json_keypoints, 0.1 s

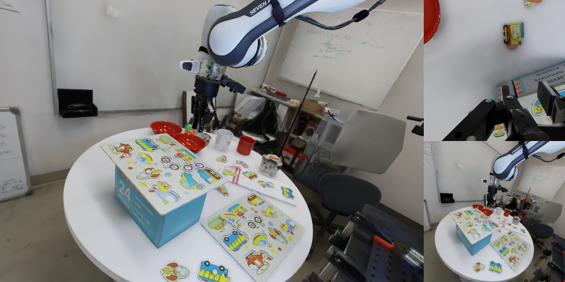R 682 47 232, 0 -1 -100, -95 31 0, 31. Camera 254 499 485, 56 -72 -42, -69 -68 24
{"arm": {"points": [682.5, 47.9, 351.6, 706.3, 38.6, 231.6, 657.8, 54.7, 231.6]}}

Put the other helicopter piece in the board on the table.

{"arm": {"points": [661.4, 16.9, 355.7, 685.6, 9.1, 235.8, 637.4, 23.7, 235.7]}}
